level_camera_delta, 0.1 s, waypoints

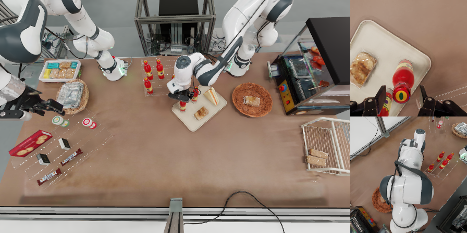R 22 880 483, 1 100 1, -95 0 30, 56. Camera 1067, -3 93 37, 100 3 0

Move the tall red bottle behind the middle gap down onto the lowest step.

R495450507499499500501
